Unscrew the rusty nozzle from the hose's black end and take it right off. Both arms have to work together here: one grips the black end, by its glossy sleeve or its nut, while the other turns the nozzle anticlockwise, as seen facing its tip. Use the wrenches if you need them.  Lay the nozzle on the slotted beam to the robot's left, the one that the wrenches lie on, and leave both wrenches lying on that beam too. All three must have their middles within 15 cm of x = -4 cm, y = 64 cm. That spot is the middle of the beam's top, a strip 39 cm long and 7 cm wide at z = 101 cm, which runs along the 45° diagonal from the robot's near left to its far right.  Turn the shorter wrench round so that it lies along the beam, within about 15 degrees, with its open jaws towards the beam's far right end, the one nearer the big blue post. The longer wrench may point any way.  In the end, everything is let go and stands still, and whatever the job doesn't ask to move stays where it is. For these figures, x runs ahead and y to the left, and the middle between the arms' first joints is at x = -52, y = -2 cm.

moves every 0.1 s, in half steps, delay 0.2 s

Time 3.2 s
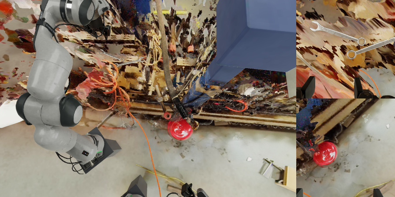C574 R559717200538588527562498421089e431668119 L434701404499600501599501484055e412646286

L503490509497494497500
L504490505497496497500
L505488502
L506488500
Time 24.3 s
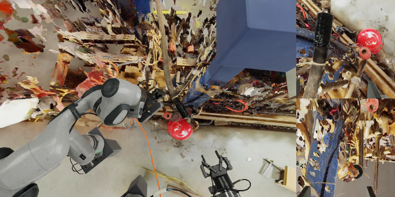C574 R580726245476535591404506472073e496641157 L515705305549587507427545448087e386647228

R506504528504502541500 L587542471502514487500
R506502528504502541500 L588544473502514487500
R505502526504502541500 L588544478502514487500
R505502526502500542500 L589546481502512487500
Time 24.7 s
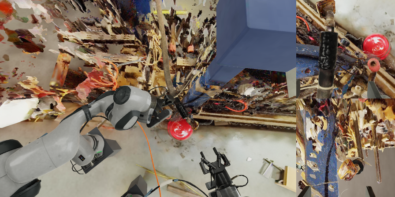C574 R579728249471528592404489473073e501643164 L527710300553584506426550456087e391644234

R504502524502500542500 L588544486502512487500
R505502521503500539500 L581542489500510487500
R508500516502500531500 L566534494500508489500
R507502519502500537500 L544520499499504492500
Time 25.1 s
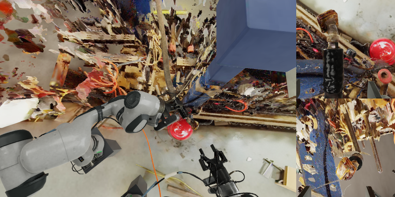C574 R578730253467522592408472473073e505645170 L539717296557582503425554463087e397641241

R503500527501498546500 L526508501499500492500
R504498522503498539500 L515498501498498494500
R504502522501496540500 L509494501498498494500
R504502522501496538500 L504494501498498494500
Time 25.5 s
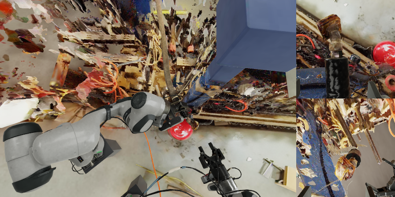C574 R577731255464515592414457473073e509647176 L545721296559581501424556466087e403640246

R504500522501496538500 L504496501
R505498515502498529500
R505496515503498527500
R505494513502496529500
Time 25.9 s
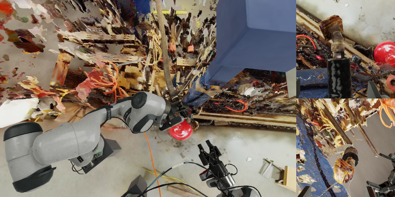C574 R576733258460510591422444472073e513650181 L545721296559580501425556466087e403640246

R505494515502496531500
R503496516503496533500
R507496513502496525500
R509494507502498518500 L497502503
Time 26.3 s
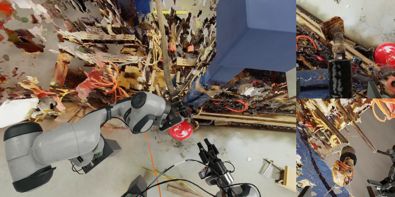C574 R575734260458505590430435471073e515652184 L546720295560580501425557465087e403640246

R510490505502498512500 L496504501
R511484502503500509500 L496504499
R511482500503500508500 L496504499
R511484500503500508500 L494504500
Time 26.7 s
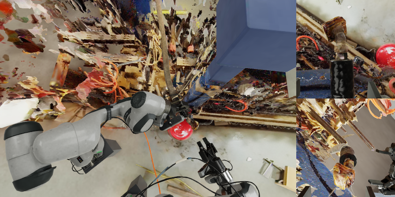C574 R574735262456503590434431470073e517654186 L546720296561579501426557465087e403640247

R509484501503500508500 L494502500
R508484499503500508500 L494502500
R506486500505500507500 L496502499
R506486500505500507500 L496502499
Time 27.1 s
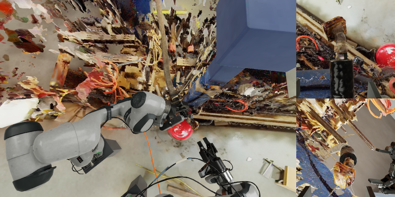C574 R575735262456503590434431470073e517654186 L546720296561579501426557465087e403640247

R506486500505500507500 L496502499
R507486502505500507500 L496502499
R509486501502500506500 L496502499
R509490501 L496502499
R507490502 L496502499
R504492501 L496500499
R504492501 L496500499
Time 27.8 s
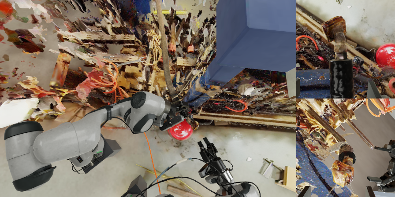C574 R575734262456502590435430470073e517654185 L546721296561579501426557465087e403640247

R504492501 L496498499
R504492501 L497498499
R504492501 L497496499
R504492501 L497496499
R504494501 L497496499
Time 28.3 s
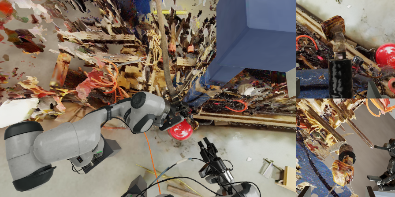C574 R575734262456502590435430470073e517654185 L546721296561579501426557465087e403640247

R502496499 L497496499
L497496499
L497496499
L497496499
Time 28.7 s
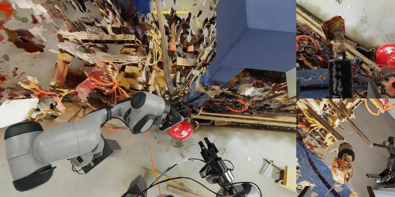C574 R576733262456501590436429470073e518654185 L546721296561579501426557465087e404640247

R486502526 L509516501500500500492
R474504552 L523536505500500500492
R462506573 L534556507500500500485
R457512583 L545570508500500500490
R454514586 L551576507498500501489
R453512584 L558576507
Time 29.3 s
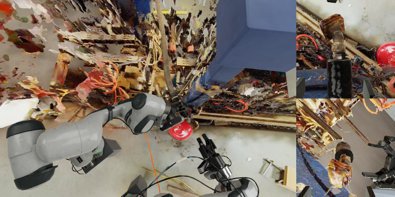C574 R572733268455499589437429467073e517654187 L547724296561579502426558465073e406640249

R464510561 L553558505
R474506541497506499500 L548540504
R485504518497506499500 L539522503
R493502505497506499500 L530510502
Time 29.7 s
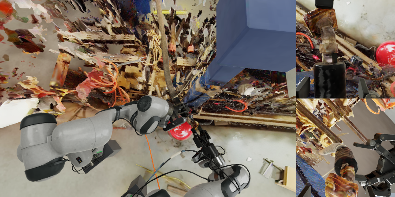C574 R566734281454499589437429467073e515655190 L551735297560580503426557465066e413640254

R496502499496506499500 L526502501
R496504499495506498500 L523500500
R496504499497506497460 L521500499497502499460
R494502500497506497460 L519502500497502499460
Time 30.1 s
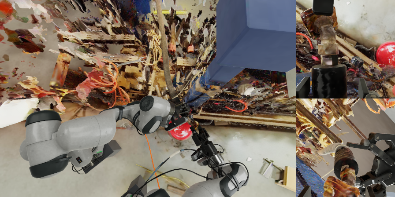C574 R566734282454498589438429467073e514655190 L553736298560580502426557465066e416640256

R494502500497506497460 L519504500497502499460
R493502498497504497460 L519504500497500499460
R494504500497506497460 L514510497496502501460
R496510501495506498460 L514510497498502501460
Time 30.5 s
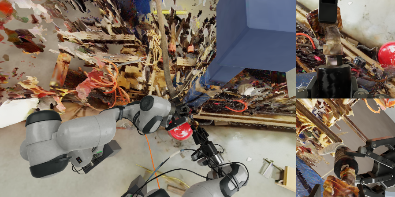C574 R565734282454498589438429466047e514655190 L554735298561579503427558465045e416640256

R498510501495506498460 L514510497498502501460
R496510501495506498460 L514510497
R496510501495506498490 L514510497
R498510501495506498490 L514510497
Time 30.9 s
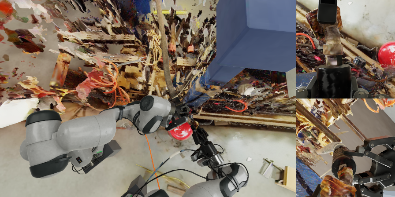C574 R565733282454497589438429466043e514654190 L554735298561579503427558465045e416640256

R496510501495506498490 L514510497
R496510501495506498490 L514510497
R496508501502506482490 L514510497
R496506501510506467490 L514510497
R496502501517506452490 L514510497
R496500499522506441490 L514510497
R496500499524506436490 L514510497
R493498498527506433490 L514510497
R490498497527506431490 L514510497
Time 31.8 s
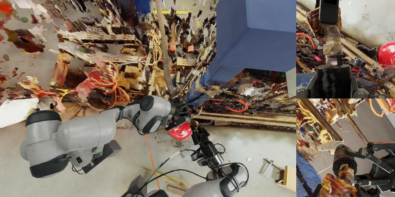C574 R565733282455498589428442462044e514654189 L554735298561579503427558465045e416640256

R490498497527506433490 L514510497
R490498495526504434490 L514510497
R488498496526504436490 L514510497
R487498494524504436490 L514510497
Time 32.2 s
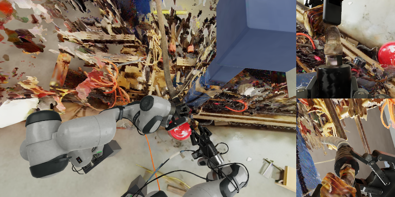C574 R565732282455498589415470457044e513654189 L554735298561579503427558465045e416640256

R485498495524504436490 L514510497
R485500493523504439490 L514510497
R485500493523504439490 L514510497
R482502491523504439490 L514510497
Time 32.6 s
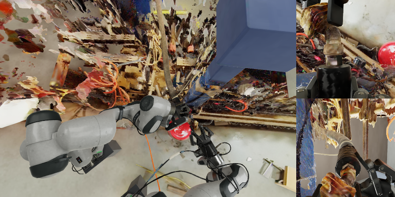C574 R565731282456497590410500455043e513653188 L554735298561579503427558465045e416640256

R482502491523504439490 L514510497
R482502491523504439490 L514510497
R482504491521504440490 L514510497
R482504491521504440490 L514510497
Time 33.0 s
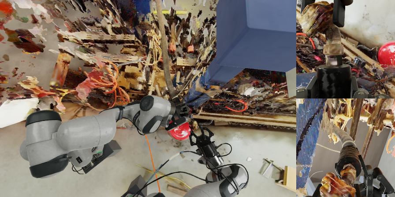C574 R564730282456497590414530459043e513653187 L554735298561579503427558465045e416640256

R482506491521504438490 L514510497
R482506491521504438490 L514510497
R482508491521504438490 L514510497
R481508494521504440490 L514510497
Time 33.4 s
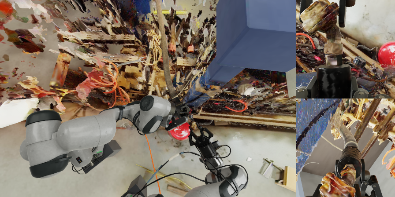C574 R563730281456497590425556465042e512652187 L554735298561579503427558465045e416640256

R481510494521504440490 L514510497
R481510494521504438490 L514510497
R481512494521504438490 L514510497
R482512496521502438490 L514510497
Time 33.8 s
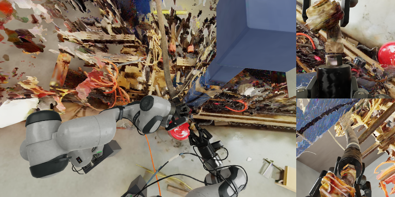C574 R562729280456497590442578475042e511651186 L554735298561579503427558465045e416640256

R482514496521502438490 L514510497
R482514498521502438490 L514510497
R482516498523504439490 L514510497
R484516497523504439490 L514510497
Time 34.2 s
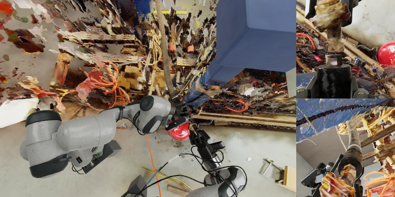C574 R561729279456497590465593487042e511651185 L554735298561579503427558465045e416640256

R484516497521504440490 L514510497
R484518497521504438490 L514510497
R487518498521504438490 L514510497
R487518498521504438490 L514510497
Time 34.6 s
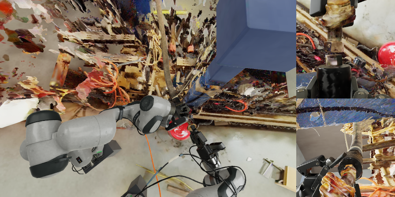C574 R560730279456496590490600500042e511651185 L554735298561579503427558465045e416640256

R489518498521504438490 L514510497
R489520500521504438490 L514510497
R491520499521504438490 L514510497
R491520499521504438490 L514510497
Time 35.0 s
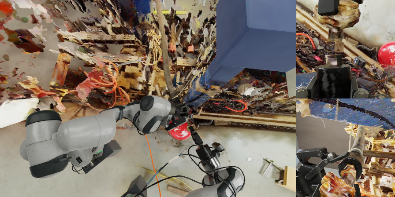C574 R559731278456496590517598513042e511651184 L554735298561579503427558465045e416640256

R494520500522504437490 L514510497
R494520500522504437490 L514510497
R496520499522502437490 L514510497
R497520499522502437490 L514510497
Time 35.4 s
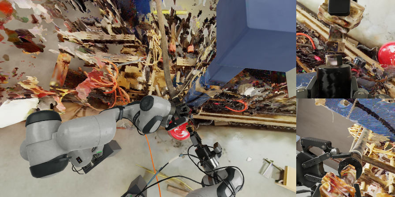C574 R559732278457496590542588524042e511651184 L554735298561579503427558465045e416640256

R498520501522502437490 L514510497
R500520500522502437490 L514510497
R502520499522502437490 L514510497
R502518499522502437490 L514510497
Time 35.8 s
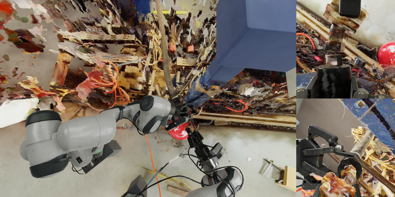C574 R558733278456496590563570534042e511651185 L554735298561579503427558465045e416640256

R504518499522502437490 L514510497
R506518498522502437490 L514510497
R506518498522502437490 L514510497
R506514498515502452490 L514510497
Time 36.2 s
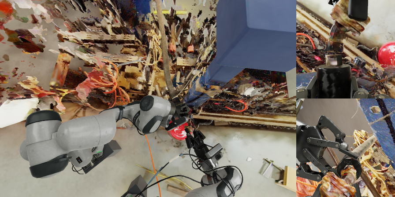C574 R558735278456496590579546540042e512651185 L554735298561579503427558465045e416640256

R506512498510502469490 L514510497
R506510498503502480490 L514510497
R505510496501502485490 L514510497
R505510496502502487490 L514510497
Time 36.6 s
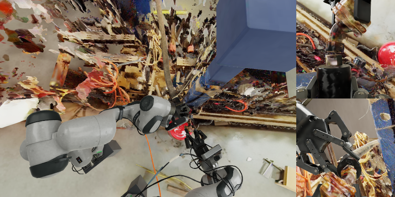C574 R558735278456497590586528543042e512651185 L554735298561579503427558465045e416640256

R505510496500502487490 L514510497
R505508496500502487490 L514510497
R505508496500502489490 L514510497
R505508496500502489490 L514510497
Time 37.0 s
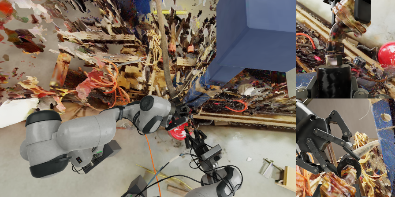C574 R558735278456497590586527543042e512651185 L554735298561579503427558465045e416640256

R505508496500502489490 L514510497
R505508496500502489490 L514510497
R505508496500502489490 L514510497
R505508496499500490490 L514510497
R505508496497500492490 L514510497
R505508496 L514510497
R505508496 L514510497
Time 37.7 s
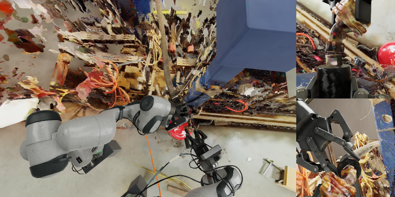C574 R558736278456497590587524543042e512651185 L554735298561579503427558465045e416640256

R505508496 L514510497
R503508497 L514510497
R503508497 L514510497
R503508497 L514510497
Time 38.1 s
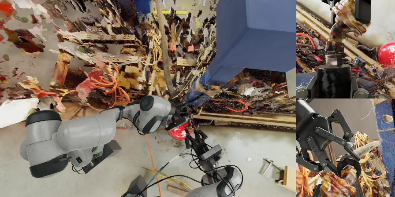C574 R559736278456498590587522543042e512651185 L554735298561579503427558465045e416640256

R503508497 L514510497
R503508497 L514510497
R503508497497502499540 L514510497
R503508497498502501540 L514510497
R503508497498502501540 L514510497
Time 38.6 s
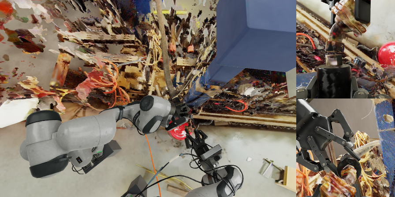C574 R559736278456498590587522544042e512651185 L554735298561579503427558465045e416640256

R493498498503500501539 L514510497
R482492502503496503530 L514510497
R477490506505494502521 L514510497
R475488507506494504512 L514510497
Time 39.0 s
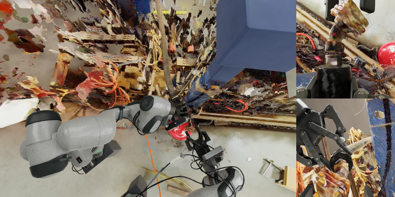C574 R562738277459502591589522540073e512651184 L554735298561579503427558465045e416640256

R475488507506494504500 L514510497
R475488507506494504500 L514510497
R475488507506494504500 L514510497
R475488507506494504500 L514510497
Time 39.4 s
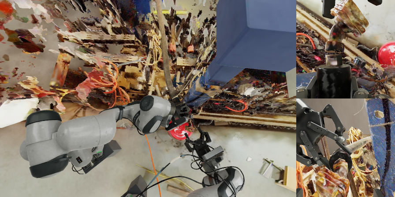C574 R562738277459502591589522540089e512651184 L554735298561579503427558465045e416640256

R477488506506494504500 L514510497
R480490503505496502500 L514510497
R487494500 L514510497
R491494499 L514510497
R492494501499498509500 L514510497
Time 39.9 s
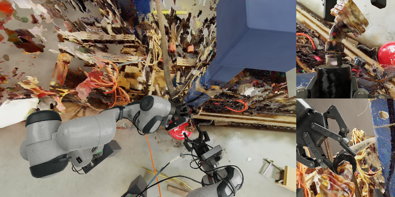C574 R560737278457501590588522541089e512651185 L554735298561579503427558465045e416640256

R491494503495498517500 L514510497
R491494503489498529500 L514510497
R493494505483500542500 L514510497
R495494504465500576500 L514510497
